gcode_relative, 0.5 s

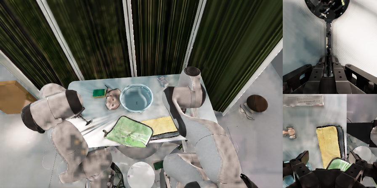R 327 -241 304, -2 -1 -100, -100 -2 2, 85. L 405 467 23, 0 0 -100, -81 59 0, 11. Camera -129 -32 1201, 52 2 -85, 0 -100 -2

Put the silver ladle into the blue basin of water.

T2 G91 G1 X8.8 Y-16.4 Z96.6 A0.0 B0.0 C0.0 S0.1
